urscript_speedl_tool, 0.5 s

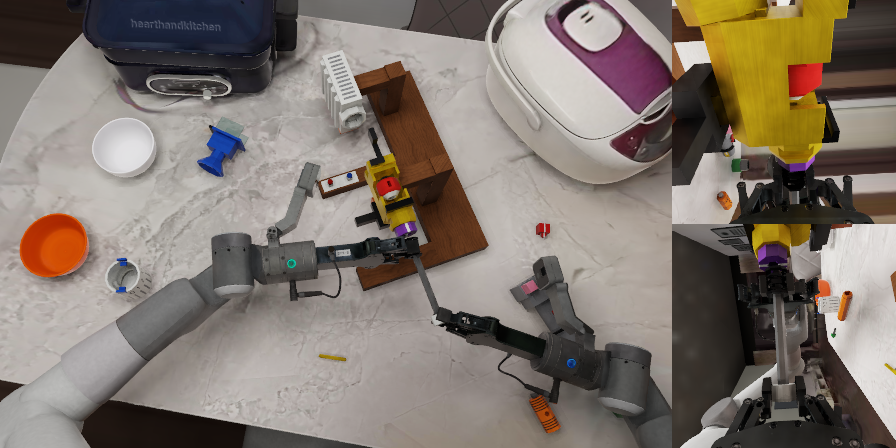R 154 767 108, -95 -4 32, -6 100 -3, 22. L 106 767 208, 99 1 11, 1 -100 0, 20. Camera 949, 0 95 31, 100 0 0

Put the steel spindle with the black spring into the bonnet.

speedl(in_tool([0.017, -0.001, 0.012, 0.00, 0.00, 0.00]), a=5) # right
rq_move(255) # right
speedl(in_tool([0.001, 0.001, 0.001, 0.01, 0.00, 0.01]), a=5) # left
rq_move(255) # left
